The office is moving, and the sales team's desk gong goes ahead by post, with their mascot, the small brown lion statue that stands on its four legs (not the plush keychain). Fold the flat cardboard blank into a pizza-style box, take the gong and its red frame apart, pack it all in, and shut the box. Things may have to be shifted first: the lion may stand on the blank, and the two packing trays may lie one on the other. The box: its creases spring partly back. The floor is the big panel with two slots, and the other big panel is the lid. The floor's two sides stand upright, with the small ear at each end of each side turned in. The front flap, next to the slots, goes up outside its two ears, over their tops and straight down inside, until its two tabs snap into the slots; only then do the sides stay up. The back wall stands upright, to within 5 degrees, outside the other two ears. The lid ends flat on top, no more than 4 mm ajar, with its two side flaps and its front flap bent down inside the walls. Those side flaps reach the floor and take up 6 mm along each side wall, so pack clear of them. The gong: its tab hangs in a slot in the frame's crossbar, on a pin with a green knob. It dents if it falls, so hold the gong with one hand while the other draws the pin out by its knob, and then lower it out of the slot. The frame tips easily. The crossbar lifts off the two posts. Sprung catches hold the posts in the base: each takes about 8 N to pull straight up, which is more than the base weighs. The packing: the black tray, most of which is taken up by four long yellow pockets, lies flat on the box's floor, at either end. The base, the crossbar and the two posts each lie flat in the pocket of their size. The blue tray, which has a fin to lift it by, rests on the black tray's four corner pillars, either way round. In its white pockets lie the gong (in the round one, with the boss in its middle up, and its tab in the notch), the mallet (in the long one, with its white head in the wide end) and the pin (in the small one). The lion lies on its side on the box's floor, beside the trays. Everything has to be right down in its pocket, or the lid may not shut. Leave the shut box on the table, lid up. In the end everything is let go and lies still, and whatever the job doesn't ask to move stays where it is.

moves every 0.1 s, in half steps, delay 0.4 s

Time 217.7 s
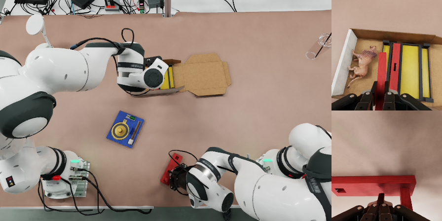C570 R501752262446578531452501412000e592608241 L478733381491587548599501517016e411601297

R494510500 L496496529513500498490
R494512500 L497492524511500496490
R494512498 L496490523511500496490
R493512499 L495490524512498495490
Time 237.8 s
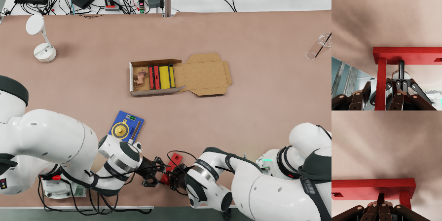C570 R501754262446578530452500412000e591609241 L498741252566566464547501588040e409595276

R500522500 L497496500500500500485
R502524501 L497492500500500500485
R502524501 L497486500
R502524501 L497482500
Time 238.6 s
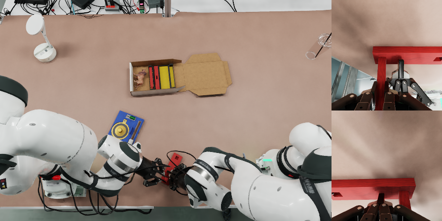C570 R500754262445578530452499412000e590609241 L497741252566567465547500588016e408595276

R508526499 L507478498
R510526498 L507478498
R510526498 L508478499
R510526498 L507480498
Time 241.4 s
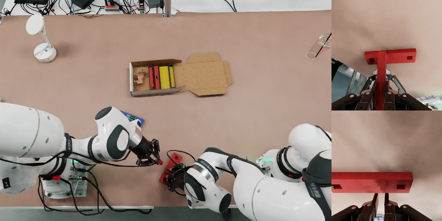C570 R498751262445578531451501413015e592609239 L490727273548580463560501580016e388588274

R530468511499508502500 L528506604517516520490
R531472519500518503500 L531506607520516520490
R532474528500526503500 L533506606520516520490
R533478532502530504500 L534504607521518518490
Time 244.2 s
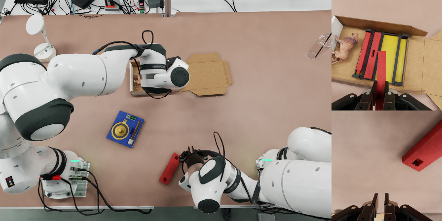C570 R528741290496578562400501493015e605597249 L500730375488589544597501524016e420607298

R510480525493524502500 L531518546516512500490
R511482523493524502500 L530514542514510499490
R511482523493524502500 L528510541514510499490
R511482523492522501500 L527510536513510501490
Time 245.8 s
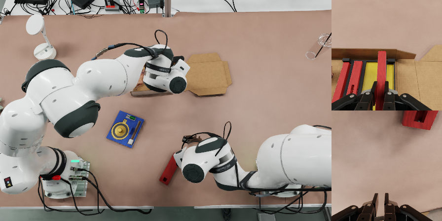C570 R536739302517585549406499534015e605595259 L504740396493577564600501510016e431619302

R494492500 L512500505
R494494500 L506504502
R497496500
R499500502
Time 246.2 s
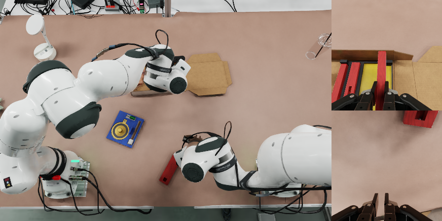C570 R537738302518585549407500536015e605595260 L506740397495576565600500509016e431620302

hold
hold
hold
hold
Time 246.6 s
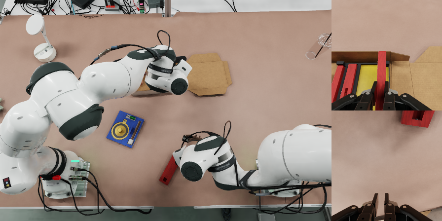C570 R537737302519586548407500537015e606594261 L507740397495575566600500507016e433621301

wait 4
R512500511499502502540 L500512497497500500490
R525498517495508503540 L503524497494500500490
R552496529489518506540 L503538497492500501490
R576494535482526508540 L505552497489500501490
R568494520481524510530 L507546498490502502490
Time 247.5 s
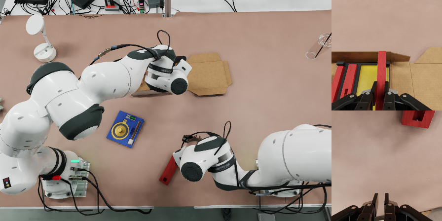C570 R537737302519586548407500536015e606594262 L507740398495575566600500508016e433622301

R577494512474528514517 L510544501490504502490
R581492507469534518505 L513542503493504502490
R568494501473532516500 L513532503493504502490
R572494502467536519500 L511524502495504503490
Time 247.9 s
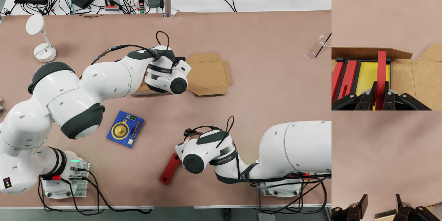C570 R542736309521586547409500542058e608593266 L506744397495577564600499509016e433623302

R571494504466540524500 L510516501496504502490
R570492511466546526500 L508510499497504503490
R568490514467548529500 L508508499
R552488519467548532500 L507508498
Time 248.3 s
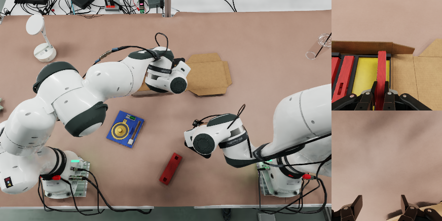C570 R551735315523590537416499554069e620590283 L507748397495579561600499510016e434625304

R538488523468548533500 L506508500
R526488528473548534500 L502514501
R518488534475550534500 L500516503
R513488540478548537500 L499520502
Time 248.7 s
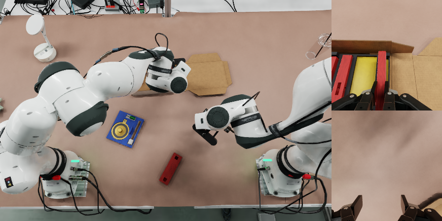C570 R562734321520596522428499570069e637592299 L507749397496579561600499509016e434626305

R509488545480548538500 L500520500
R507490543484544537500 L500514500
R504490538487540533500 L501506498
R499490534488536532500 L503500500
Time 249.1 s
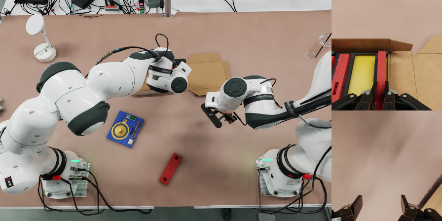C570 R568732330510599506447500585069e656598306 L508751397495580560600500508016e435627305

R498490530491534529500e575544502
R496490529492532527500
R495488527493528526500
R490488518494522522500
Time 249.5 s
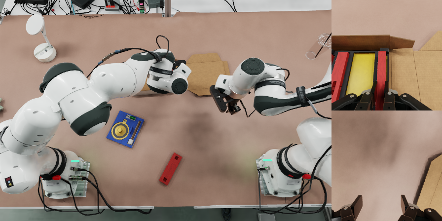C570 R572731340497600499465500594069e669603306 L508753397495580560600501507016e436629306

R487488515496518520500 L498504499
R485490514497516519500 L498508499
R485490511497514516500 L498510499
R486492509498514514500 L498512499
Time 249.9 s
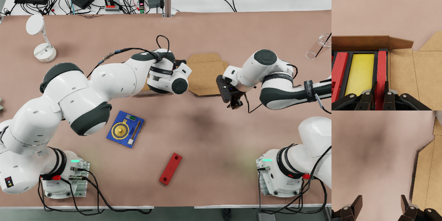C570 R574730347487599497478500598069e677606305 L508753397495580560600501507016e436629306

R486492509498514514500 L500516500
R486492507499512513500 L500514500
R486492507498512511500 L500510503
R486492507498512511500 L502508504
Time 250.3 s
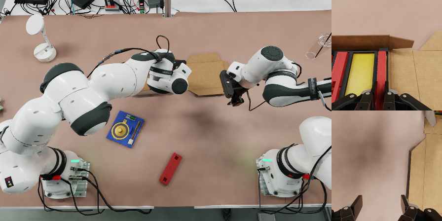C570 R575729350482598497484500599069e680608305 L508754397495580560600501507016e436629306

R485492505498510511500e527526508 L502506507
R483492504498510511500e529526507 L502506510
R482492500498508511500 L502506507
R480492496498506511500 L502506507
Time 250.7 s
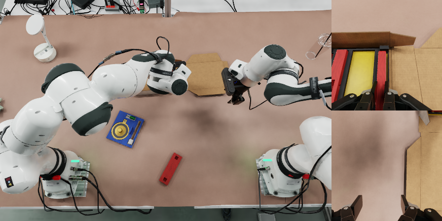C570 R576729352480598498488500599069e681609304 L508755397495580560600501507016e436630306

R481492494496506510500 L502506504
R483492493498506509500 L502506504
R483494493498506509500 L502506504
R484494494499504507500 L500506503
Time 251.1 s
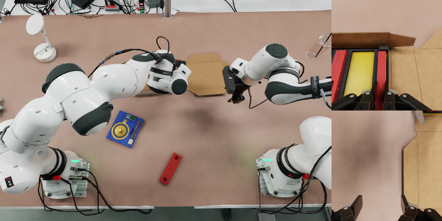C570 R576729353478598498490499599069e682610304 L508755397495580560600501507016e436630306

R487496494498502506500 L500506503
R491500492 L500506503
R494502492 L500506503
R497504492 L500506503
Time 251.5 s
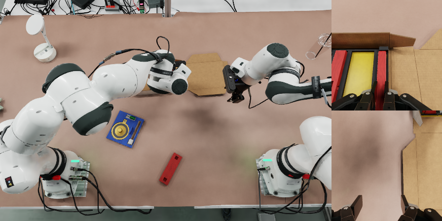C570 R575728353476597498492500600069e684611304 L508755398495580560600501508016e436630306

R498504493 L500506503
R498504496 L499506502
L499506502
L499506502
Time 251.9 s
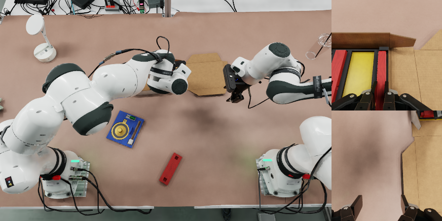C570 R574728353474596498493500600069e686613305 L508755398495580560600500508016e436631306

L499504502
R503502503 L499504502
R503500503 L499506502
R503500503 L499504502
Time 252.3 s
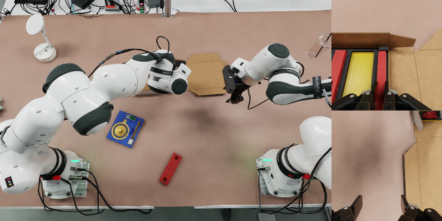C570 R574728352474596497492501600069e686613305 L508755398495580560600500508016e436631306

R503500503 L499504502
R503500503 L499504502
R503500503 L499506502
R503500503 L499506502500502500514
R503500503 L499506502500502500508
R503500503 L499506502500502500508
R503500503 L494506500
R503500503 L491504498
R503500503 L491506498
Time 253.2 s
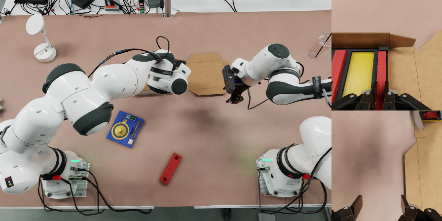C570 R573728352474596497492501600069e686613305 L508755398496580560600500508019e436631306

R503500503 L493504496
R503500503 L491504498
R503500503 L491504498
R503500503 L491504498
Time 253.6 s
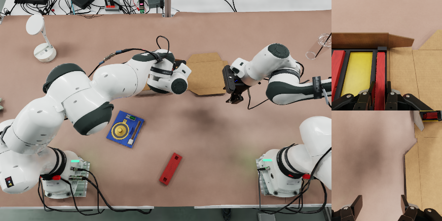C570 R574728352474596497492501600069e686613305 L509755398496580560600499507023e436631306

R503500503 L491504498
L491504498
L491504498
L491504498
L491490495
L490476494
L490458494
L490438496
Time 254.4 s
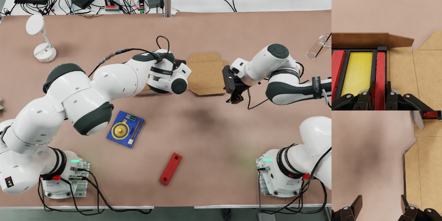C570 R574728352474597498492500600069e685613305 L509755398496580560600499507023e436631306

L492422491
L492406485
L490402454495504503500
L483406422489508506500
L479420412486508507500
L473430397485510505500
L471438387483510507500
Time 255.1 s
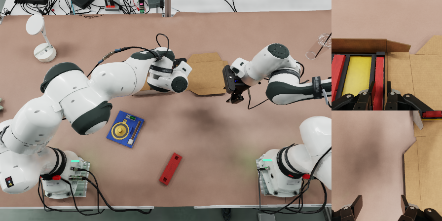C570 R574728352474597498493500600069e685612305 L510751399498579561600497508023e435629306

L471442379482512505500
L473448397485510505500
L473452394485510505500
L473458391483512507500
